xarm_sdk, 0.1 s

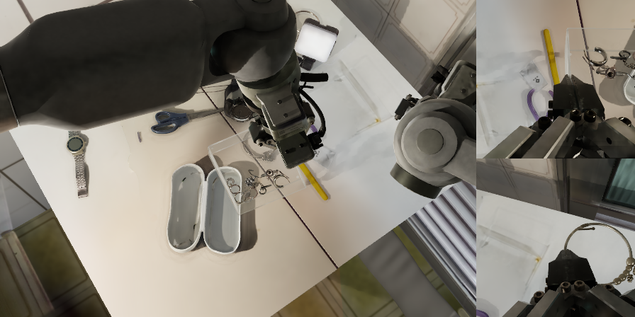R 543 -344 137, 55 -31 -78, -50 -87 -1, 3. L 459 -124 136, -8 -28 -96, -34 91 -24, 2. Camera 159 -20 841, 38 -2 -92, 1 -100 3
right.set_servo_cartesian([543.3, -344.0, 137.5, -179.2, -39.1, -30.3])
right.set_gripper_position(27)
left.set_servo_cartesian([458.6, -124.5, 136.1, -166.0, -9.8, -162.1])
left.set_gripper_position(19)

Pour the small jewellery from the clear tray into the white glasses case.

right.set_servo_cartesian([543.3, -344.0, 137.5, -179.2, -39.1, -30.4])
right.set_gripper_position(0)
left.set_servo_cartesian([441.5, -111.8, 140.3, -165.8, -6.3, -171.6])
left.set_gripper_position(0)
